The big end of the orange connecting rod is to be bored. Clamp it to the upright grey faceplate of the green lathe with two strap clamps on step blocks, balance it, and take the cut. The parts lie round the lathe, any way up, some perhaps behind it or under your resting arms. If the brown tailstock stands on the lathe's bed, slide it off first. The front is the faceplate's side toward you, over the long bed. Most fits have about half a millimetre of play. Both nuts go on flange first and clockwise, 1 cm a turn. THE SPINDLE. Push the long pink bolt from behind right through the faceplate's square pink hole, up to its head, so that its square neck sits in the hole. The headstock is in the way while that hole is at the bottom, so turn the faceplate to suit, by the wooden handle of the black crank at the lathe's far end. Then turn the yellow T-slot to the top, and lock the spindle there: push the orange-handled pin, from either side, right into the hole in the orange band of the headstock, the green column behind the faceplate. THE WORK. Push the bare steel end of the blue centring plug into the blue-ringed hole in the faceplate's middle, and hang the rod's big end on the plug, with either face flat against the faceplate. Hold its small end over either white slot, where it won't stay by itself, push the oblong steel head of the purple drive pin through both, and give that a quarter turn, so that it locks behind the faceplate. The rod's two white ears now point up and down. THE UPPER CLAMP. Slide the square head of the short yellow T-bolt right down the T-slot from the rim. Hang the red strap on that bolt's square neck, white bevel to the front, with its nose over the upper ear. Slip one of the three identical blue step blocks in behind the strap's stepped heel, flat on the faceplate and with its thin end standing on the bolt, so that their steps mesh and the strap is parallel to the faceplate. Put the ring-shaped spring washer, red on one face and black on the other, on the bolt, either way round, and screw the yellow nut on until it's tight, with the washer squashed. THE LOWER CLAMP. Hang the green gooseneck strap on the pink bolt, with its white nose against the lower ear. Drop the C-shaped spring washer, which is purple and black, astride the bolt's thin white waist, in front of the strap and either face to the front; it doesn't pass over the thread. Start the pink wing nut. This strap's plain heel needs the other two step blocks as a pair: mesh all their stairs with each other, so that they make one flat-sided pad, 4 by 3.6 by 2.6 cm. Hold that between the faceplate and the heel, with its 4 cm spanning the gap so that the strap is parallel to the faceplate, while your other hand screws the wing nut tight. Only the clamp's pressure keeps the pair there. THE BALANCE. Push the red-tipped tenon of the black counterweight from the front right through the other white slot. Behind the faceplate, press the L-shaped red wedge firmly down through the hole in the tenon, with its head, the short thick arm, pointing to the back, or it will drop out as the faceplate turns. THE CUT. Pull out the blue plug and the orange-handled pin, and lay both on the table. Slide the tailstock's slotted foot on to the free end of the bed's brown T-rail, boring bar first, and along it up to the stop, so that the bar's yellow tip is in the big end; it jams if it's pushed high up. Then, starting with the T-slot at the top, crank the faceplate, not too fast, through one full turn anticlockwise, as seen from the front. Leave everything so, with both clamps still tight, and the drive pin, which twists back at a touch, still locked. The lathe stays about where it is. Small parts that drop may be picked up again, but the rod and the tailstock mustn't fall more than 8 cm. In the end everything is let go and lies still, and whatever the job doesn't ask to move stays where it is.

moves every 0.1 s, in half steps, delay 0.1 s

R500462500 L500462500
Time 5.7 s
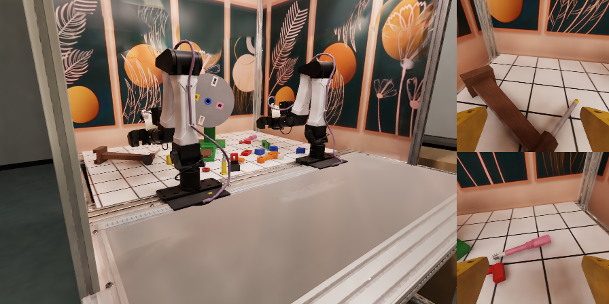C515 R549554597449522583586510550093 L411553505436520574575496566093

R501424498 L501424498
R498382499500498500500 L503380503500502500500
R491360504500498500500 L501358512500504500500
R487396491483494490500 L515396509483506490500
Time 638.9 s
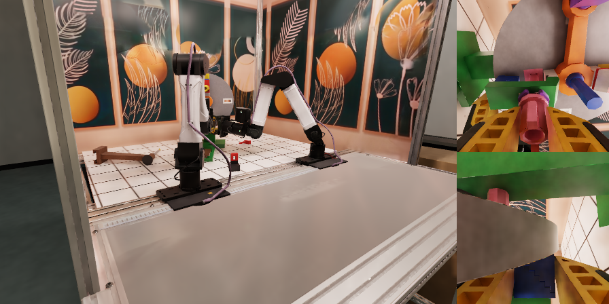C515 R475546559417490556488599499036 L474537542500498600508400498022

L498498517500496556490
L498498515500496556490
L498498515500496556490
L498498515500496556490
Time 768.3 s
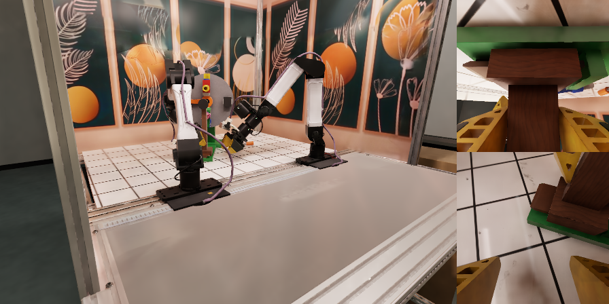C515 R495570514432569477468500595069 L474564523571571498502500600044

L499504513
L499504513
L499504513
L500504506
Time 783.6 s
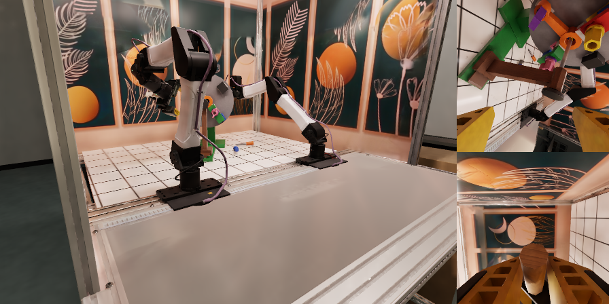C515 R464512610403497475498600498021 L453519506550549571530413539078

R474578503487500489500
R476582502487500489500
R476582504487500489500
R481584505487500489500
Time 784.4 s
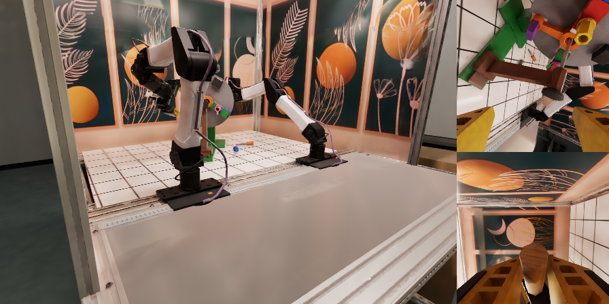C515 R462515610403497476497600497021 L453519506550549571530413539078

R487578505486500487500
R486578503486500487500
R486578503486500487500
R489576505488500486500
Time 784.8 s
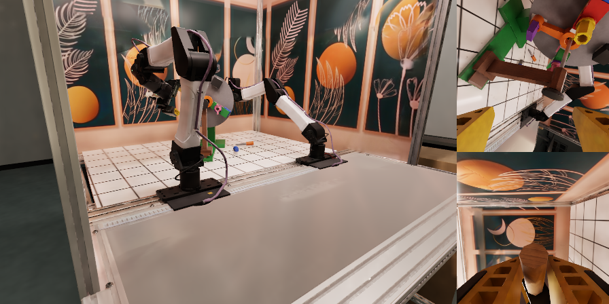C515 R461515610403497476497600497021 L453519506550549571530413539078

R489572505488500486500
R491568504486500487500
R493564504486498487500
R495560503487498489500
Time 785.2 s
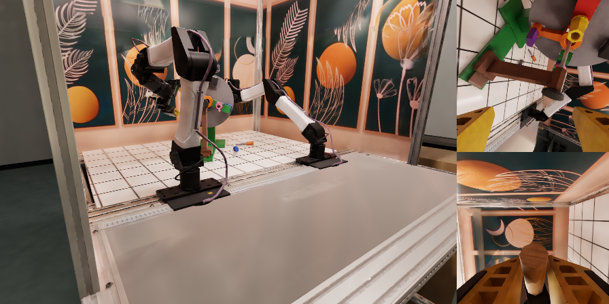C515 R461517610403497476498600497021 L453519506550549571530413539078

R495554503489500488500
R497548503489500488500
R499544504489500488500
R499536504490500492500
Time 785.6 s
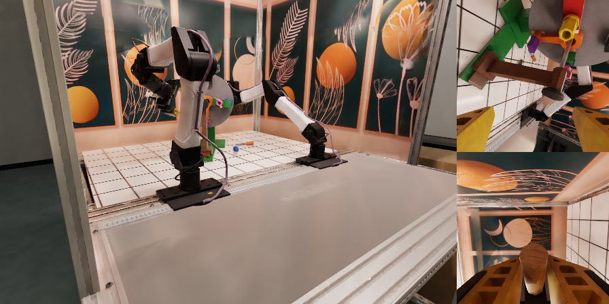C515 R460520610403498475499600497021 L453519506550549571530413539078

R499532502490500492500
R499528504490500494500
R499524502492502494500
R499522504492502494500
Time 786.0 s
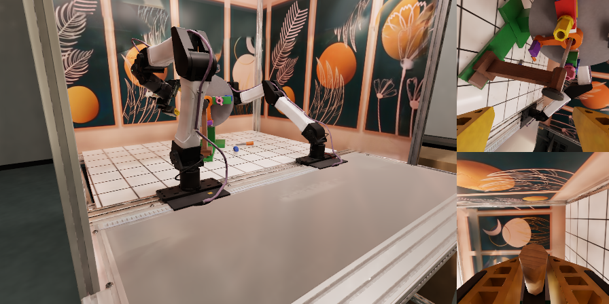C515 R460521610403499475500600496021 L453519506550549571530413539078

R499522504492502494500
R499530504490502492500
R501538506490502492500
R502546508488502493500
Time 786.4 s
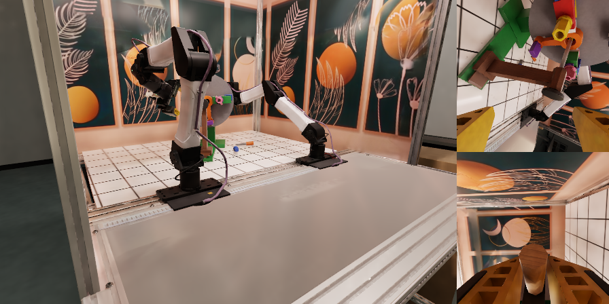C515 R460522610403499475500600496021 L453519506550549571530413539078

R504550507487502491500
R502552508487502491500
R502552508487502491500
R502550510487502491500
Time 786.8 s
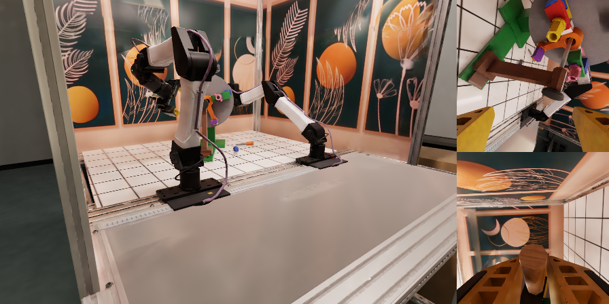C515 R461524610403499474501600496021 L453519506550549571530413539078

R501550510487502491500
R501548510487502491500
R500548508487502491500
R498546509487504491500
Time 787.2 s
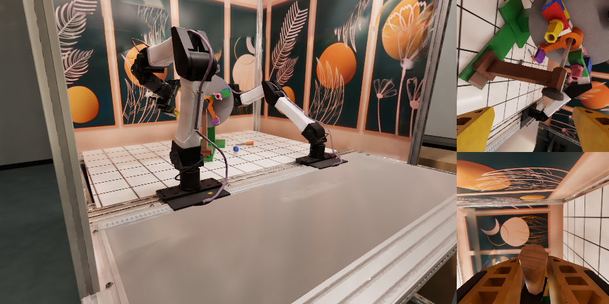C515 R461525610404500474501600496021 L453519506550549571530413539078

R498546509487504491500
R498546509487504491500
R499546511487504491500
R498546509487504491500
R499546511487504491500
R511540510493504498500
R525534510501504504500
R529538507
R531534507
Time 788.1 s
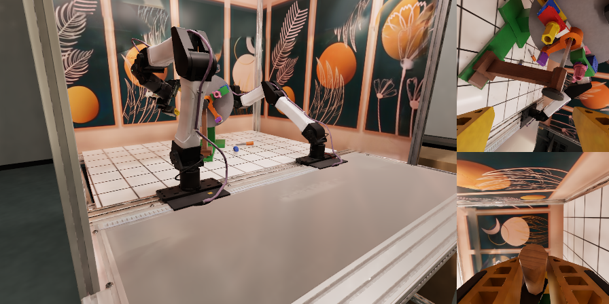C515 R463527610403498474499600496021 L453519506550549571530413539078

R531522507502502500500
R529514507
R531510507502504501500
R533506506
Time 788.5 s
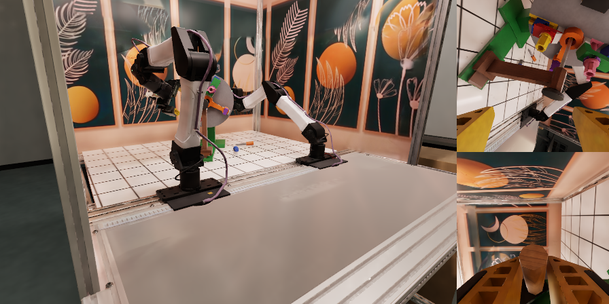C515 R466530610404497473498600497021 L453519506550549571530413539078

R536500505504504501500
R538496505
R543490506507502502500
R545484505507500502500
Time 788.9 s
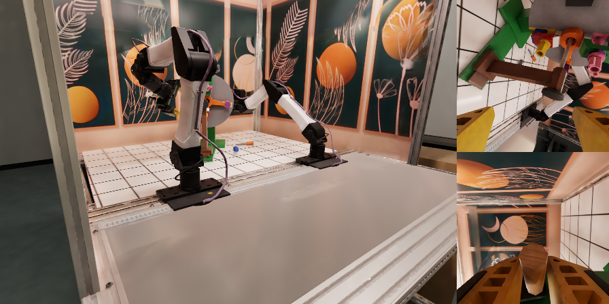C515 R470531610403497475498600497021 L453519506550549571530413539078

R545476505507500504500
R547472505507500504500
R549466504507500504500
R550460502509498504500
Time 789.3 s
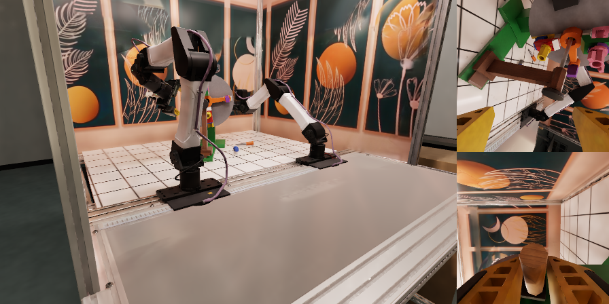C515 R472530610403497477497600497021 L453519506550549571530413539078

R550452502509498504500
R549446500509496504500
R549432500512496505500
R551418499517496508500
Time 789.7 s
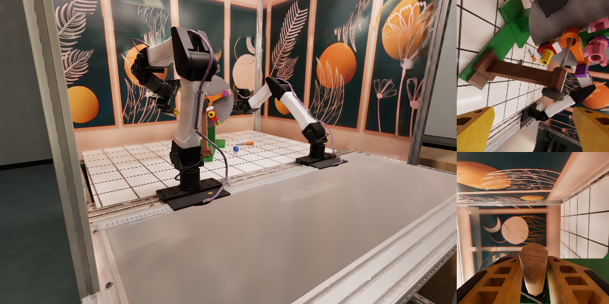C515 R475530610403497477498600497021 L453519506550549571530413539078

R549410498517496508500
R547404496517496508500
R542404495517496508500
R540404496517498510500
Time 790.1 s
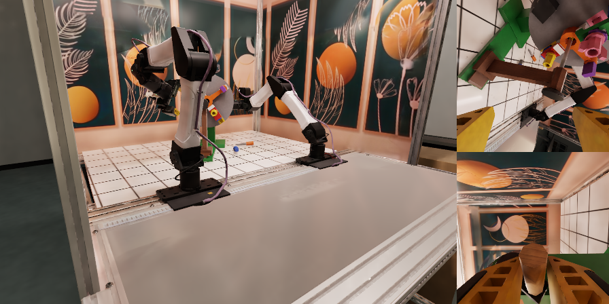C515 R477529610403498476498600497021 L453519506550549571530413539078

R536406497517498510500
R534408495518498512500
R532408496518498512500
R532410496518500512500
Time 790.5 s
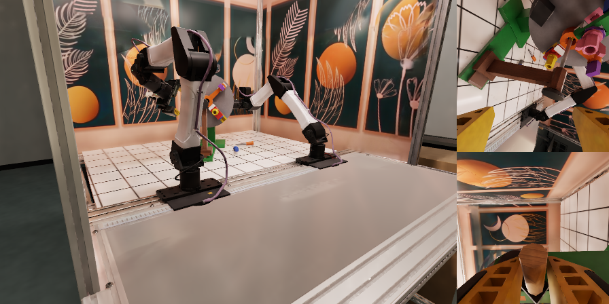C515 R478528610403498476499600496021 L453519506550549571530413539078

R532410496518500512500
R530412496518498512500
R526416495518498512500
R519424495517500510500
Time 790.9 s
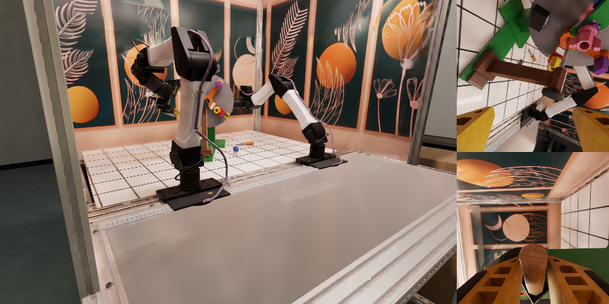C515 R480525610403498475499600496021 L453519506550549571530413539078

R512438497515500511500
R505456497515500509500
R501476498514498507500
R503490497512496505500
